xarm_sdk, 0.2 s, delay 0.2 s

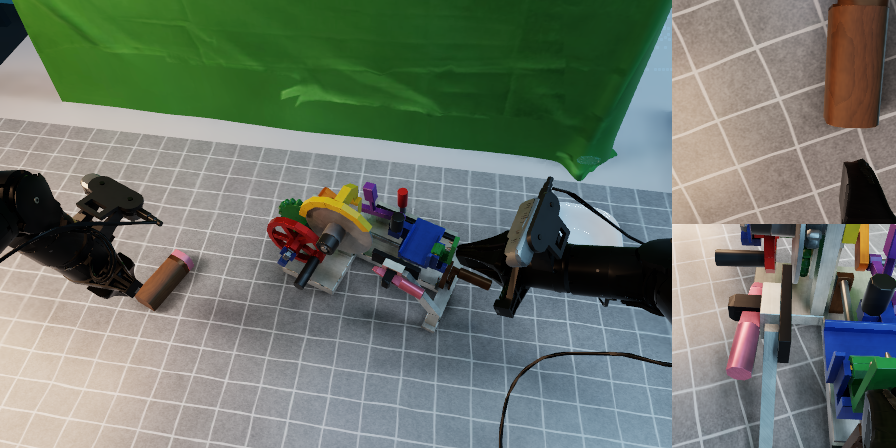R 448 -125 124, 32 81 -49, 94 -33 8, 0. L 349 325 99, 17 -5 -98, -37 -93 -1, 22. Camera 93 -7 661, 57 9 -82, 16 -99 0
right.set_servo_cartesian([447.9, -124.9, 124.0, 171.0, -60.1, 78.7])
right.set_gripper_position(0)
left.set_servo_cartesian([349.4, 325.4, 99.5, -179.2, -10.0, -21.6])
left.set_gripper_position(185)

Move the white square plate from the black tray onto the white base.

right.set_servo_cartesian([440.0, -135.6, 134.9, 172.3, -58.8, 78.2])
left.set_servo_cartesian([349.4, 325.7, 99.3, -179.2, -10.0, -21.6])
left.set_gripper_position(186)
